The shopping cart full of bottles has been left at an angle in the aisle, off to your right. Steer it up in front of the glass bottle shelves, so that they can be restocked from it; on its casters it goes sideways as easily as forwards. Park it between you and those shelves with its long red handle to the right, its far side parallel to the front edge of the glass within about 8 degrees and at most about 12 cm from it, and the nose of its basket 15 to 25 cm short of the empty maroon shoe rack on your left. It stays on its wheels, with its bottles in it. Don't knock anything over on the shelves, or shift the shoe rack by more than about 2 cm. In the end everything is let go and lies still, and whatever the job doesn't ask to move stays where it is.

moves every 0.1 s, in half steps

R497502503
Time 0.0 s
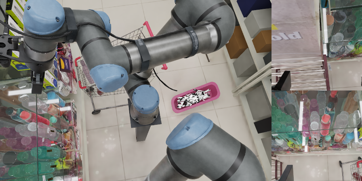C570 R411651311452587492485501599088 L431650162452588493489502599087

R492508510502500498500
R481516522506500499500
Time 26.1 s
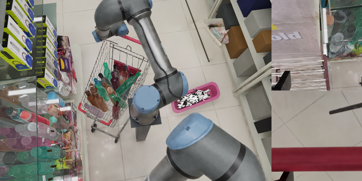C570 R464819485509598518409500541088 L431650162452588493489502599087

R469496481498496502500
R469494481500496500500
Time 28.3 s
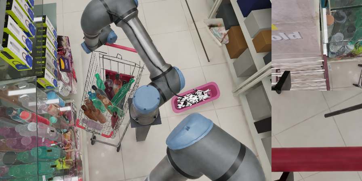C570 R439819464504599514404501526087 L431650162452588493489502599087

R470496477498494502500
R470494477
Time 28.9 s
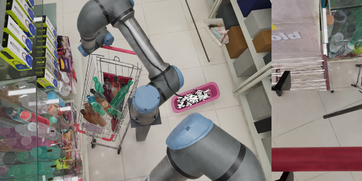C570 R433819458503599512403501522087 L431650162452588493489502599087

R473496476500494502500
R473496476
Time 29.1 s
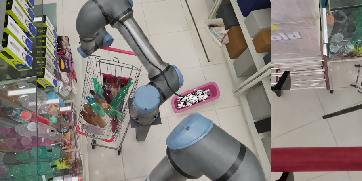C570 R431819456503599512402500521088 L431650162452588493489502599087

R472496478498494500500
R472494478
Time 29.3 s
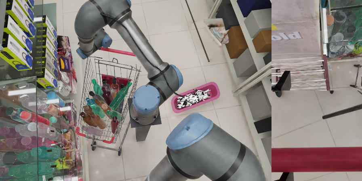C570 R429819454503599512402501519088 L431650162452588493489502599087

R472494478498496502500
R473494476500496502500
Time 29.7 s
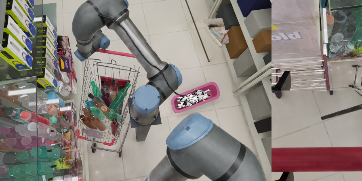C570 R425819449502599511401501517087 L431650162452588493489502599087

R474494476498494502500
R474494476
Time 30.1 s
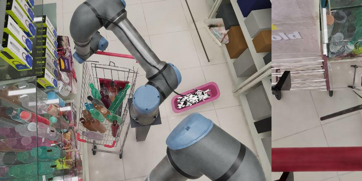C570 R421819445502600509401500514087 L431650162452588493489502599087

R475496474498496500500
R475496474500496500500
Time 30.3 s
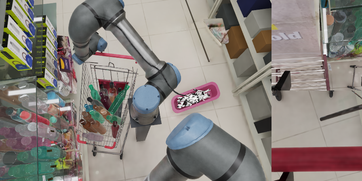C570 R419820443502600509401501513088 L431650162452588493489502599087

R474496476498494502500
R475494474
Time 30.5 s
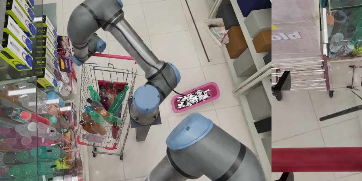C570 R417820440501600508401500511088 L431650162452588493489502599087

R475494474498494502500
R475494472
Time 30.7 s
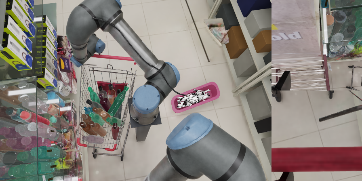C570 R415820438501600508400500510087 L431650162452588493489502599087

R475496474500494500500
R475494474498496502500
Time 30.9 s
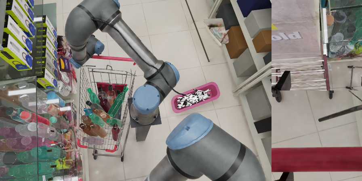C570 R413820436501600508400501508087 L431650162452588493489502599087

R475496474498494502500
R475494474
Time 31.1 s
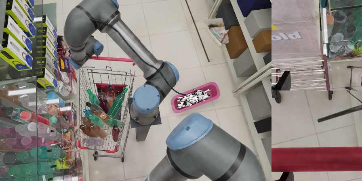C570 R412820433501600507400500507087 L431650162452588493489502599087

R475496472498494500500
R477496473
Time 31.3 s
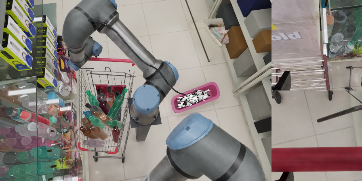C570 R410820431501600506400501505087 L431650162452588493489502599087

R477496473498494502500
R475494472
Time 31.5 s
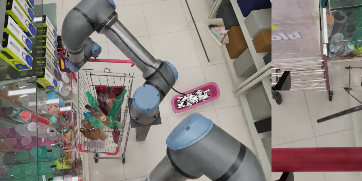C570 R408820428501600506400500504088 L431650162452588493489502599087

R475494472498494502500
R475494472
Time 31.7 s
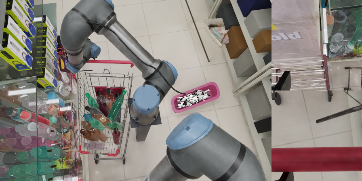C570 R406820426500600505400500502087 L431650162452588493489502599087

R477496475498494500500
R477496473
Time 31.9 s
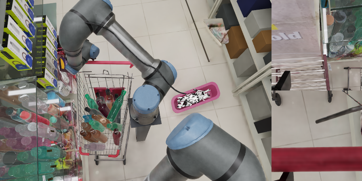C570 R405820424501600504400500501087 L431650162452588493489502599087

R479496473498494500500
R480496471
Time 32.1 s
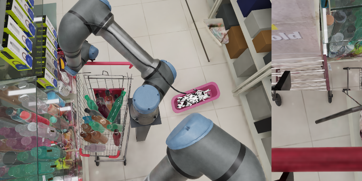C570 R403820421501600504400501499087 L431650162452588493489502599087

R478496471498494502500
R478496471
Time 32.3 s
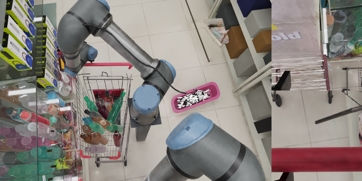C570 R402820419501600503400501498088 L431650162452588493489502599087

R478494471498494502500
R478494471
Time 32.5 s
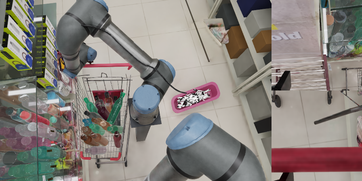C570 R400820416500600503400500496087 L431650162452588493489502599087

R480494471498494500500
R480496471
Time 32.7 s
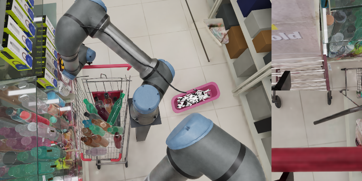C570 R398820413500600502400501495087 L431650162452588493489502599087

R480496471498494502500
R480496471
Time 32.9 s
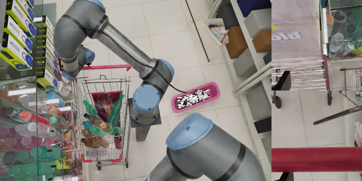C570 R397820411500600502400500493088 L431650162452588493489502599087

R480494469498494502500
R480494469
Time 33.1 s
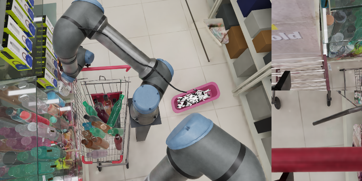C570 R396820408500600501400500492088 L431650162452588493489502599087

R480494471498494500500
R481496473
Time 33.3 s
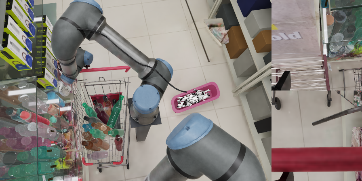C570 R394820406500600501400500490087 L431650162452588493489502599087

R483496476498496500500
R484496478498496502500
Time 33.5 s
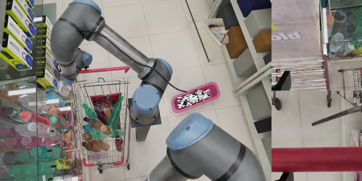C570 R393820404501600500401501489088 L431650162452588493489502599087

R486496479
R487494483
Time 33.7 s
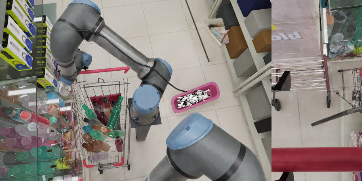C570 R392820402500600500401500488088 L431650162452588493489502599087

R489494485500498500500
R490494490
